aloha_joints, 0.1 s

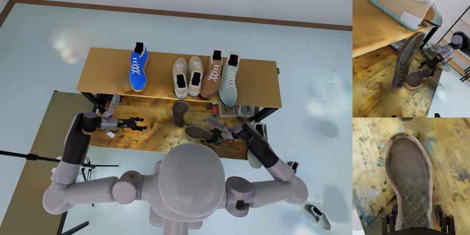R joints 37 72 -40 -125 45 63 42, 320 -164 36, 12 46 -88, 90 -42 -10, 68. L joints 63 77 -70 -114 -78 51 -62, 309 239 206, 20 -87 -45, -73 -44 53, 69. Camera 50 46 1067, 34 2 -94, 9 -100 2
[1.105, 1.340, -1.228, -1.982, -1.367, 0.883, -1.085, 1.00, 0.641, 1.263, -0.703, -2.187, 0.785, 1.102, 0.734, 0.99]

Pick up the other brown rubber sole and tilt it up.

[1.105, 1.340, -1.228, -1.982, -1.367, 0.883, -1.085, 1.00, 0.626, 1.265, -0.703, -2.189, 0.793, 1.097, 0.720, 1.00]
